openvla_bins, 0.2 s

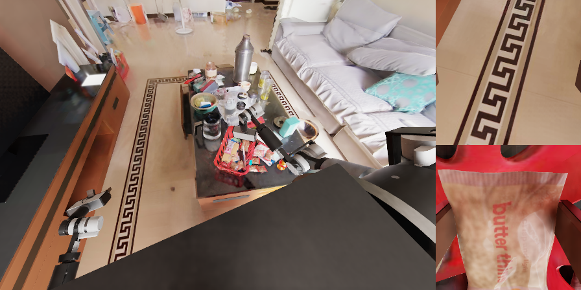R 194 -20 1019, 24 40 89, 91 22 -34, 49. L -650 265 829, -29 -15 95, 92 -33 23, 74. Base. Head -23 54. Camera 867, 1 -58 -82

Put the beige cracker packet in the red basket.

128 129 129 128 128 128 142 128 128 128 128 128 128 255 128 128 128 128 128
